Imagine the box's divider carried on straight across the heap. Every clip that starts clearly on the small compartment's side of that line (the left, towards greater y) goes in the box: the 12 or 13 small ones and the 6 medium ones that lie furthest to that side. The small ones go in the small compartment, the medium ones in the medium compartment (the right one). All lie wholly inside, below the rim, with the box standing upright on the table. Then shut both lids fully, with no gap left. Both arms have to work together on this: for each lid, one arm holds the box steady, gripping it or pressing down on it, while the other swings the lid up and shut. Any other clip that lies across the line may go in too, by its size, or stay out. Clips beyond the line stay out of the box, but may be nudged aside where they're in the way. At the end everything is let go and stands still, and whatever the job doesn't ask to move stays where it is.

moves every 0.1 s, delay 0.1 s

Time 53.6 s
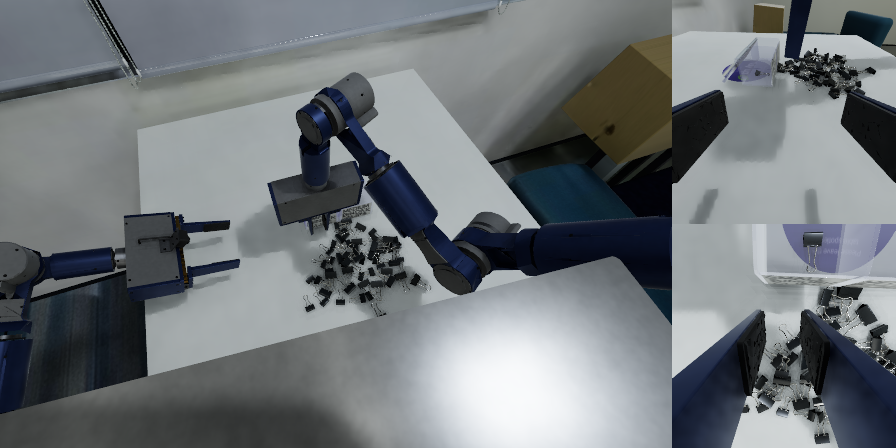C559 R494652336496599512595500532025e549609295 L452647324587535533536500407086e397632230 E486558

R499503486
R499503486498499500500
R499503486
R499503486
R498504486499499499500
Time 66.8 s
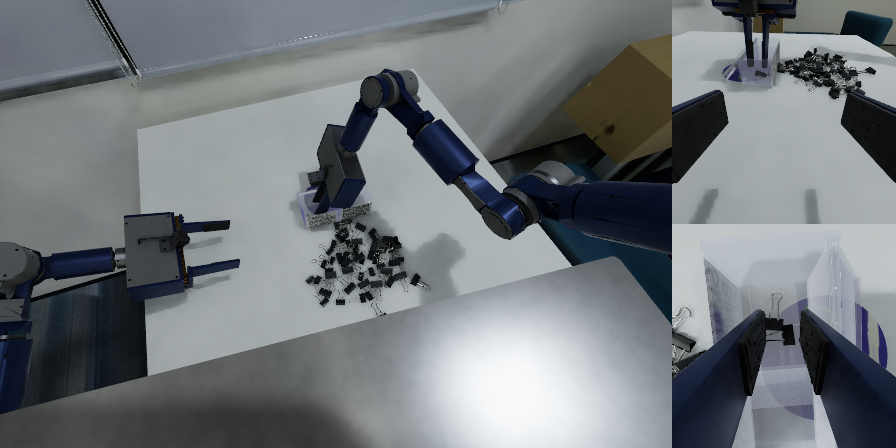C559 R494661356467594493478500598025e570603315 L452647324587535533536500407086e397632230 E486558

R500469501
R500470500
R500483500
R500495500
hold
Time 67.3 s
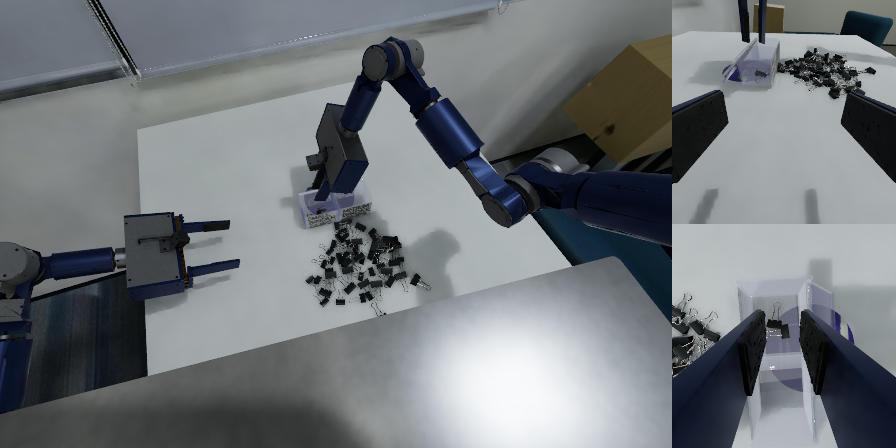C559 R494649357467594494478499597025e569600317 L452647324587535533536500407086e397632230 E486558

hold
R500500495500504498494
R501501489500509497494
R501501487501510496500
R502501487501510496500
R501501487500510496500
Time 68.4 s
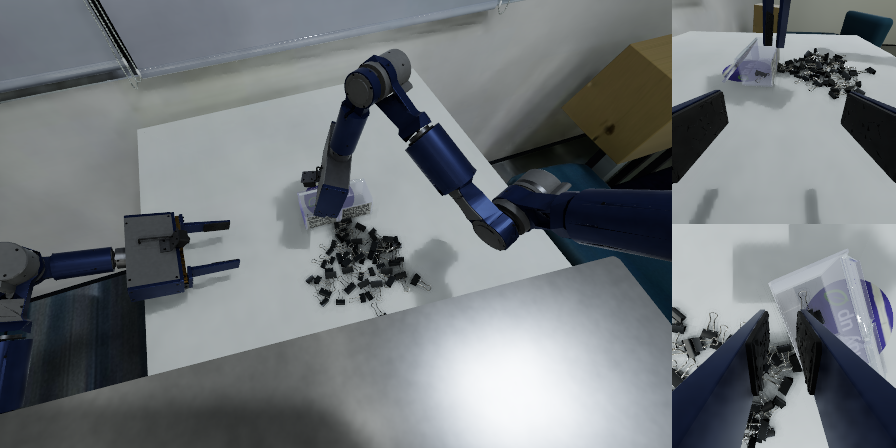C559 R495650346478598503511500599019e566606311 L452647324587535533536500407086e397632230 E486558

R501501486499510495500
R501501487499511495500
R500505489499511496500
R500508491499511496500
R500505495499507498500
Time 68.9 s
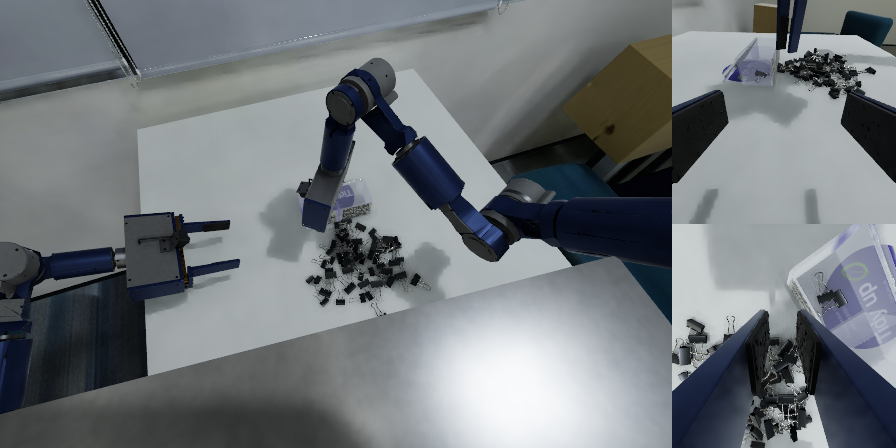C559 R495651339487599505532499595019e562607307 L452647324587535533536500407086e397632230 E486558

R500505496499505498500
R501508496499507497500
R500507496499506498500
R500506497499506498500
R501507497499506498500
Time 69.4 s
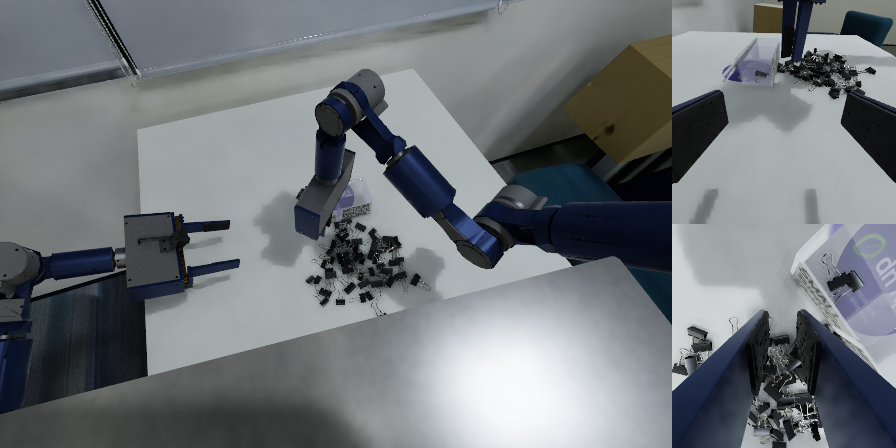C559 R496655337492600504543500590019e559608305 L452647324587535533536500407086e397632230 E486558

R500506497499505498500
R500505498499505498500
R500504498499505498500
R500504498499504499500
R500504498500503499500
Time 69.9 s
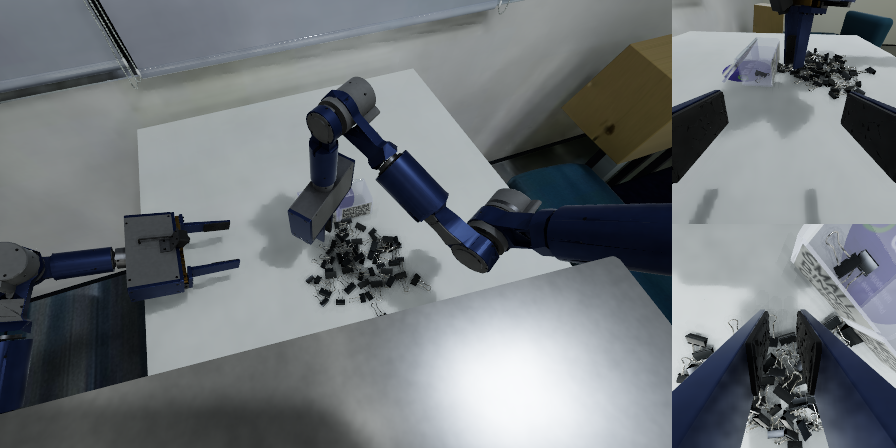C559 R496658336496600503551499586019e557608303 L452647324587535533536500407086e397632230 E486558

R500504498500503499500
R500504498499504499500
R500504498499504499500
R500503498499503499500
R500503498499503499500
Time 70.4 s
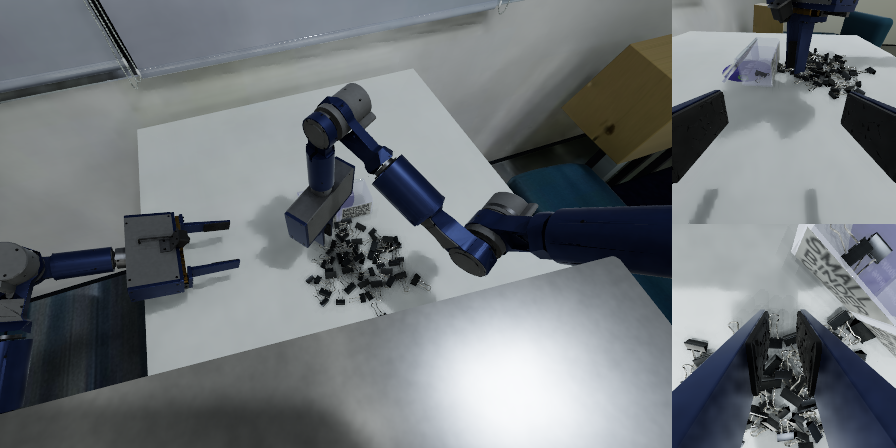C559 R496660335498600502557499582019e556608302 L452647324587535533536500407086e397632230 E486558

R500504499499503499500
R500504499499503499500
R500503498499504499500
R500503498499504499500
R500502499
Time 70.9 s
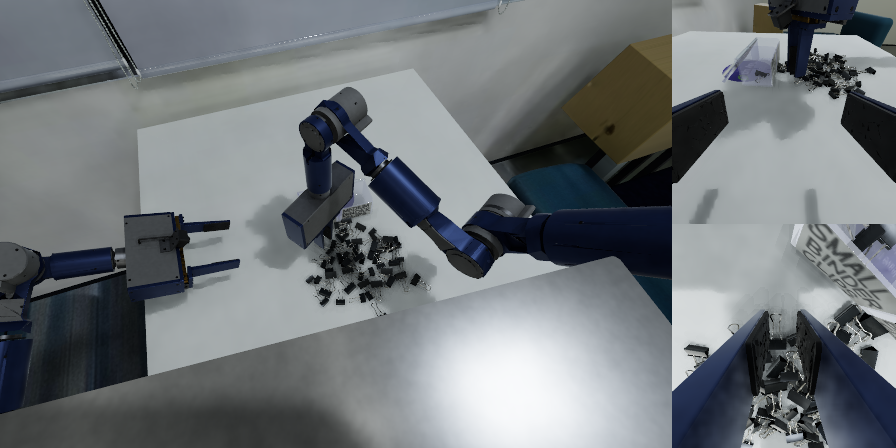C559 R496662334500600501562500579019e555608301 L452647324587535533536500407086e397632230 E486558

hold
hold
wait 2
R498501500
R497502500
R496502500
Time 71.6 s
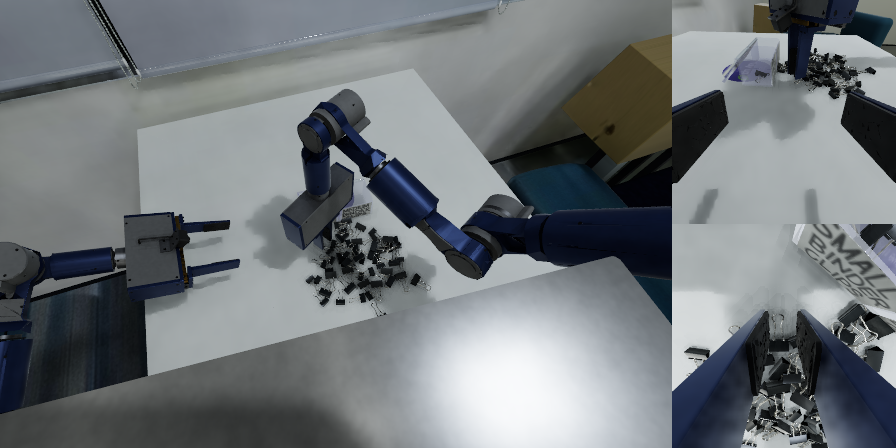C559 R496663334500600500563500578019e554608301 L452647324587535533536500407086e397632230 E486558

R497501500
R497502500
R498503501
R498503501
R498502500
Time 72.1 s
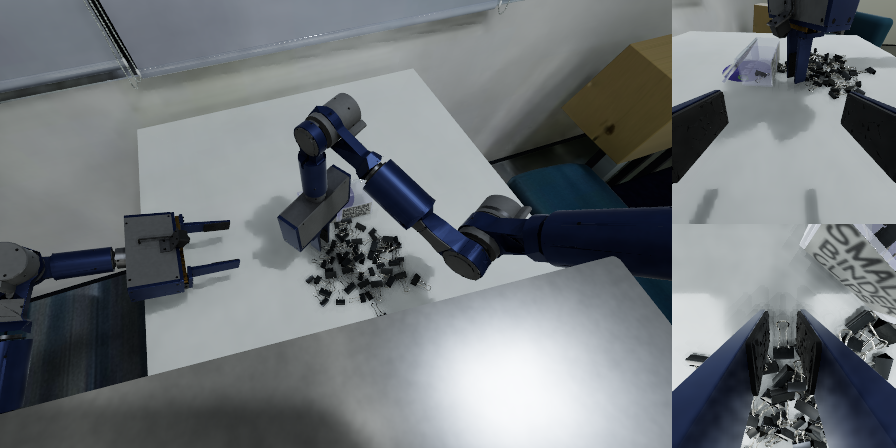C559 R494664334500600500563500578019e553608300 L452647324587535533536500407086e397632230 E486558

R499502500
R500503500
R500504500
R500503500
R500503500
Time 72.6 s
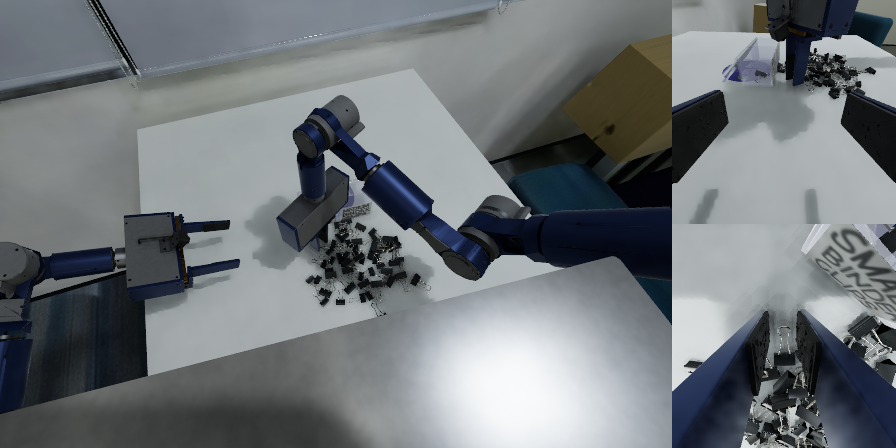C559 R494666334500600500563500578019e553608300 L452647324587535533536500407086e397632230 E486558

R500504500
R500504500
R500503500
hold
hold
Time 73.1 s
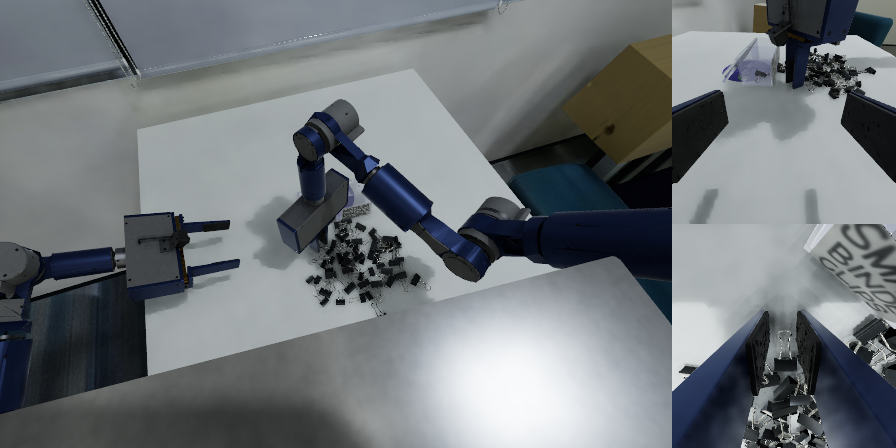C559 R493667334500600500563500578019e553608300 L452647324587535533536500407086e397632230 E486558

hold
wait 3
R500500500500500500486
R500500500500500500486
hold
hold
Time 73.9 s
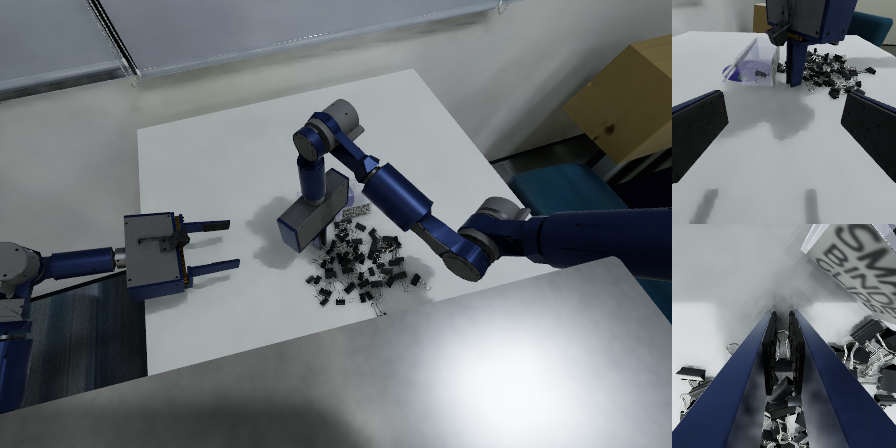C559 R494667334500600501563500578008e553608300 L452647324587535533536500407086e397632230 E486558

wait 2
R500494500
R500488500
R500480499
R500472500
R499465500
R499461500
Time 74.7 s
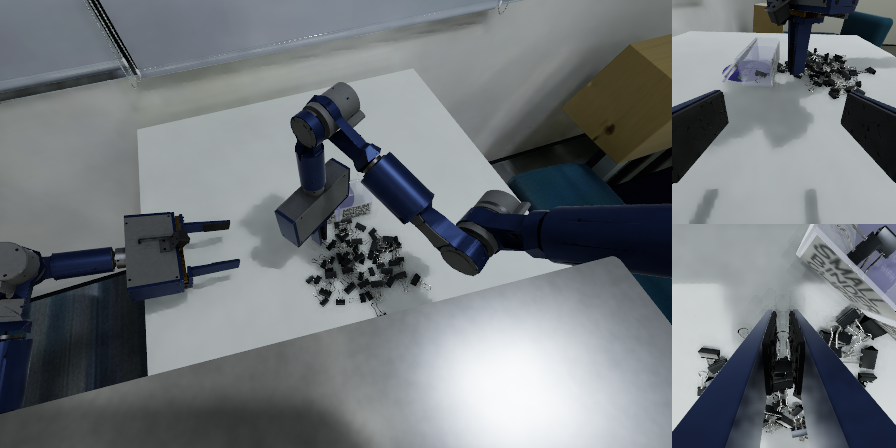C559 R494658334501600500563500578008e552605302 L452647324587535533536500407086e397632230 E486558

R499477500
R500494500
hold
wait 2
R499499506501495501500
R499499512502490502500
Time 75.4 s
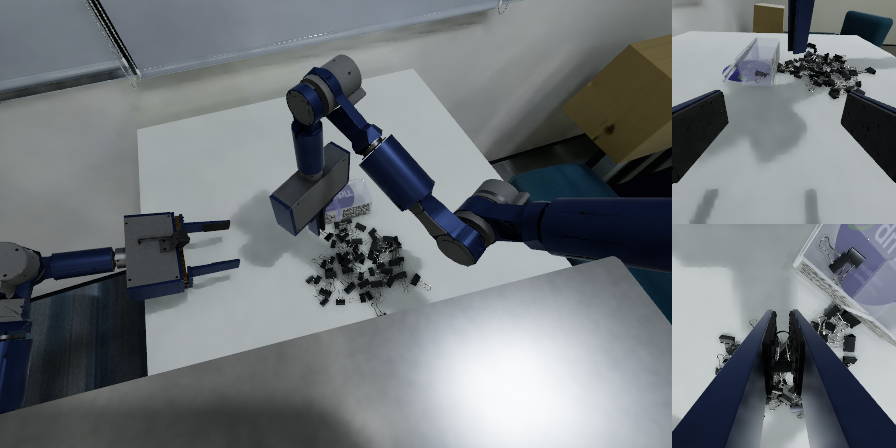C559 R493650334500600500562500579008e551602304 L452647324587535533536500407086e397632230 E486558

R499499515502489503500
R500499514502489503500
R500499514502489503500
R499500514501489503500
R499499514501489503500
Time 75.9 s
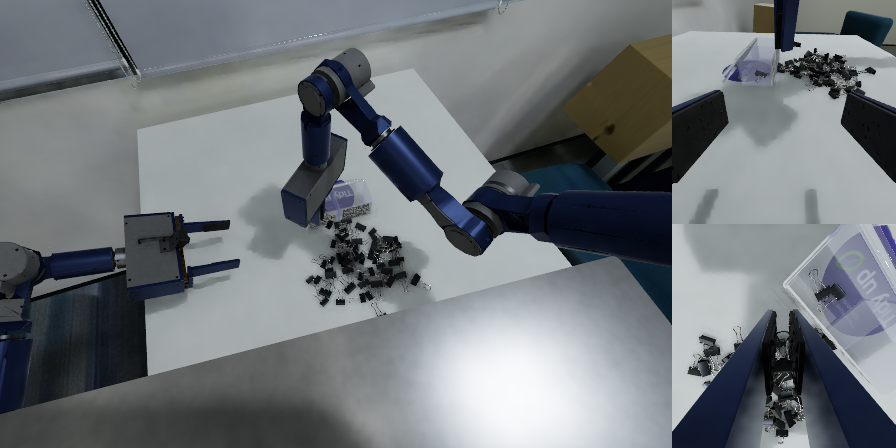C559 R493650341494600503544500590008e554601307 L452647324587535533536500407086e397632230 E486558

R500499514501489503500
R499499514501489503500
R499499514501489503500
R499499514501489503500
R499499514501489503500
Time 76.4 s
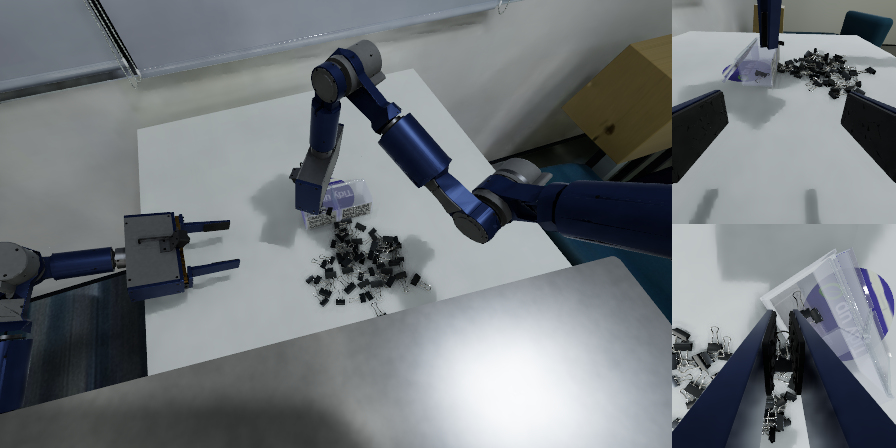C559 R492649348488599503523500597008e557599311 L452647324587535533536500407086e397632230 E486558

R499500514501489503500
R500501514501489503500
R500506510500493502500
R500510505500497501500
R500513501
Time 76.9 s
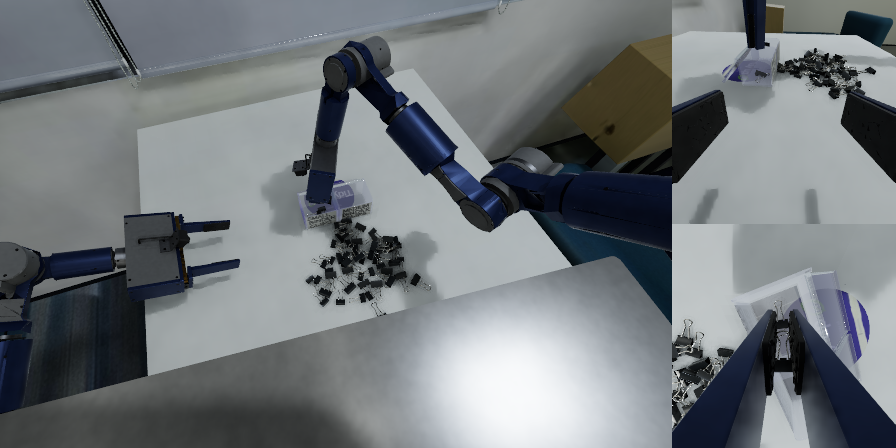C559 R492651355483599502506499600008e560597314 L452647324587535533536500407086e397632230 E486558

R500514500
R500514500
R500513500
R501511500
R501508500
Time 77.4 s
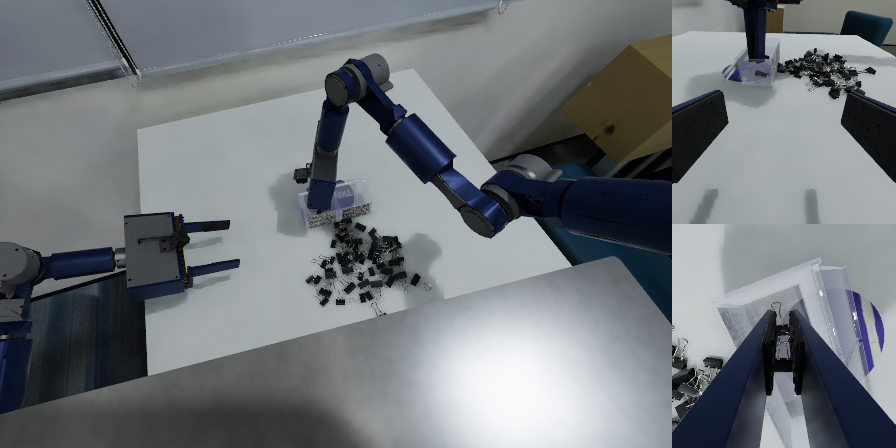C559 R491657355482598502506500600008e560599313 L452647324587535533536500407086e397632230 E486558

R500507500
R500506500
R500503500500500500507
R500501500500500500507
hold
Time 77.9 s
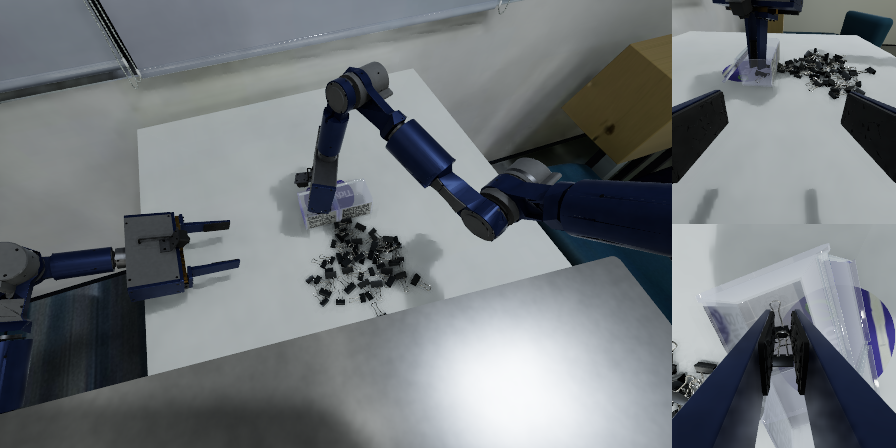C559 R491660355482598502506500600013e561600312 L452647324587535533536500407086e397632230 E486558

hold
hold
hold
R500488500
R500477500
R500473501
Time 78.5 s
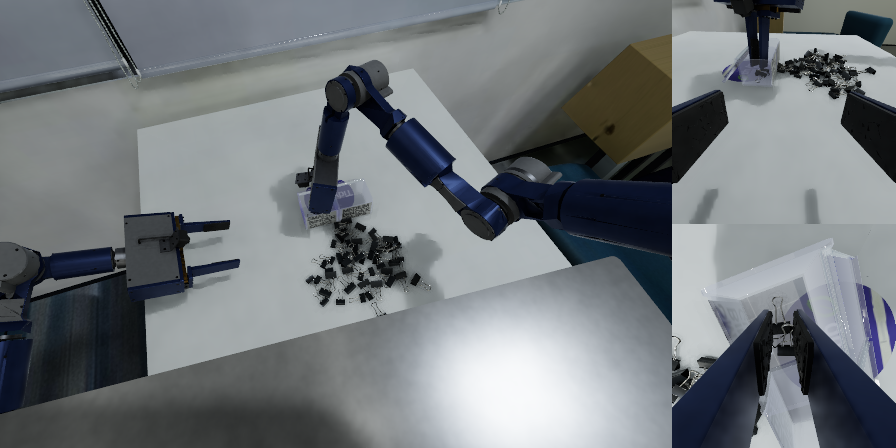C559 R492658355483599501505500600014e561600313 L452647324587535533536500407086e397632230 E486558

R500473500
R499484500
R500496500
R500500500
hold
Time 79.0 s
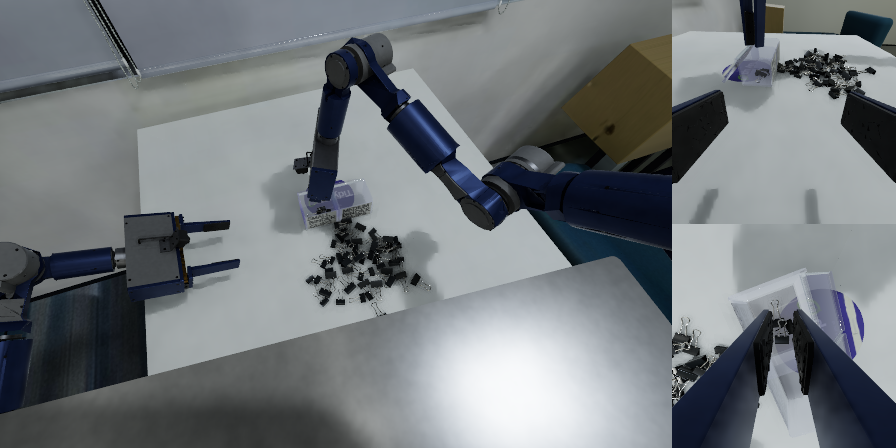C559 R492650355483598502505499600014e560597314 L452647324587535533536500407086e397632230 E486558

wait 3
R500500494
R500500488500501498500
R500501486500502497500
R499501486500502498500
R500501486500502498500
R500501486
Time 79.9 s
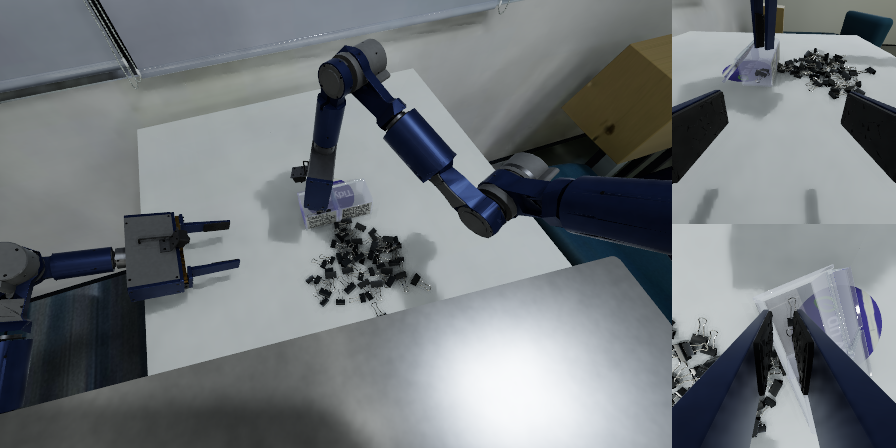C559 R492650349486599502509499600014e559599312 L452647324587535533536500407086e397632230 E486558

R499501486500502498500
R500501486499502498500
R499501486499501498500
R500501486500502498500
R499502486500502498500
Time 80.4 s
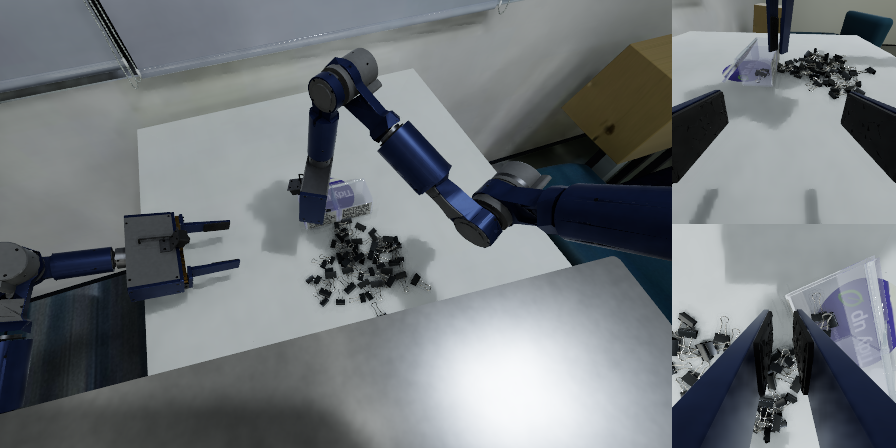C559 R492650342489599502512500599014e558601310 L452647324587535533536500407086e397632230 E486558

R500504487500502498500
R500506488500502498500
R500508488499502498500
R499508488
R499508490500502498500
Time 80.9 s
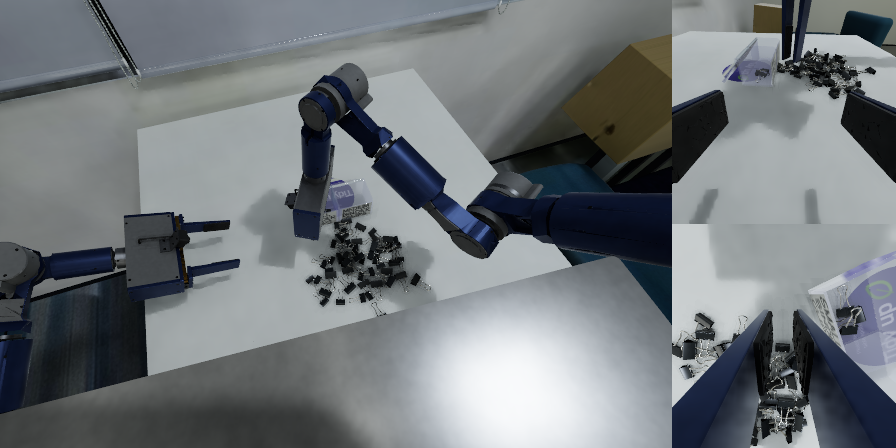C559 R491653335493600501516500599014e556604306 L452647324587535533536500407086e397632230 E486558

R500508491
R500506491500501499500
R500506492500501498500
R500505493
R500505494499501499500
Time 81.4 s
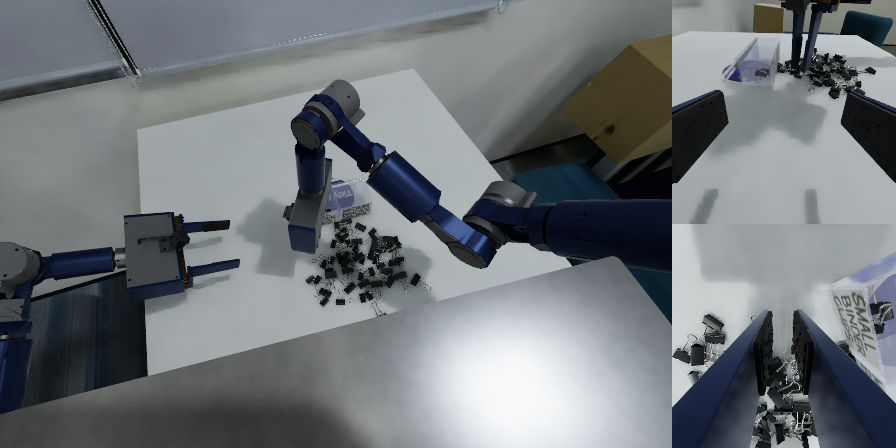C559 R491657331496600502518499598014e555606304 L452647324587535533536500407086e397632230 E486558

R500505495
R499504495500501499500
R500504495
R500503496500501499500
R500503496
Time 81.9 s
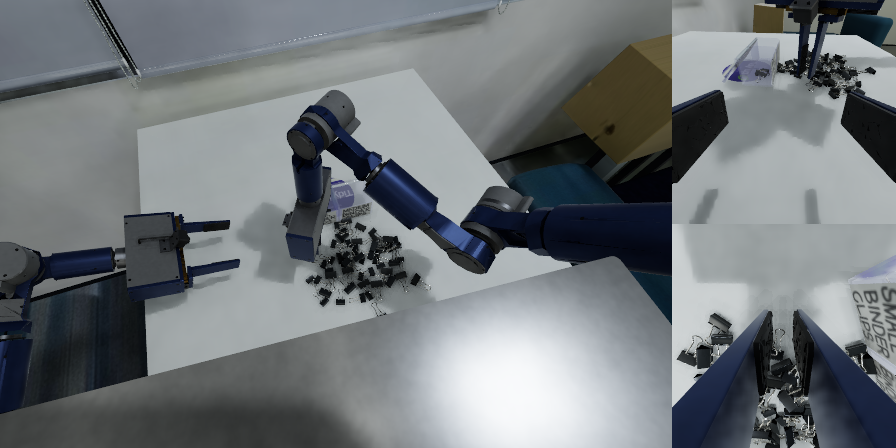C559 R491659328497600501520499598014e555607302 L452647324587535533536500407086e397632230 E486558

R499502496
R500503497500501500500
R500503497
R500502497500501499500
R500502497
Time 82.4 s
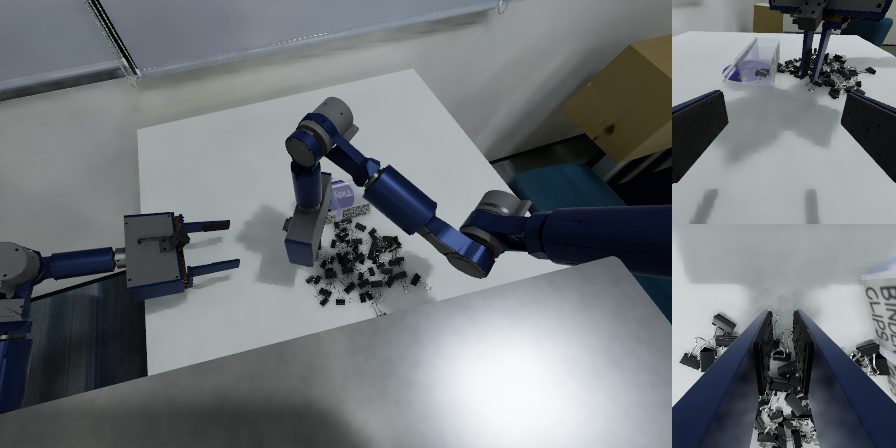C559 R491661326498600501521499598014e555608301 L452647324587535533536500407086e397632230 E486558

R500502497
R500503497
R500503497499501499500
R500503497
R500502497
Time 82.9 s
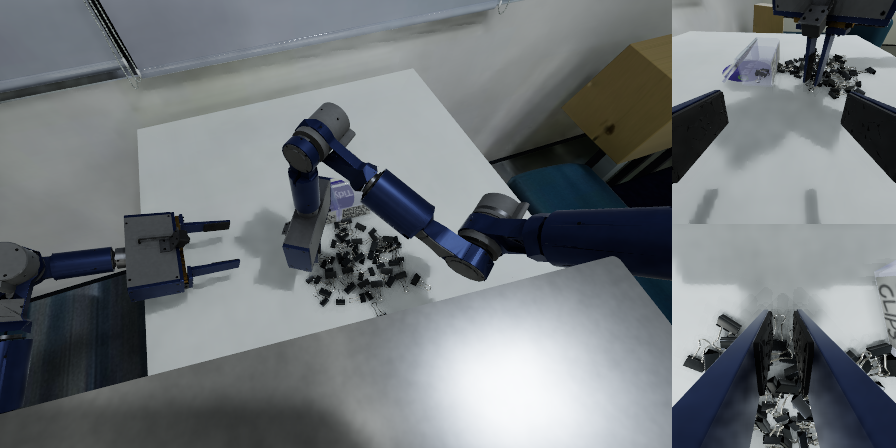C559 R491662324500600500522500597014e554608300 L452647324587535533536500407086e397632230 E486558

hold
hold
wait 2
R498500500
R497501501
R496502501
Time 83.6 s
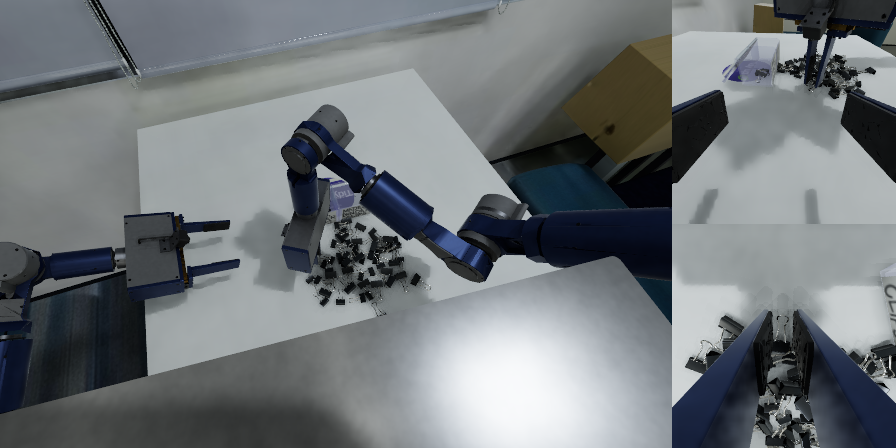C559 R491663324500600500523500597014e554608300 L452647324587535533536500407086e397632230 E486558

R496502500
R497502500
R498503500
R498503500
R499502500
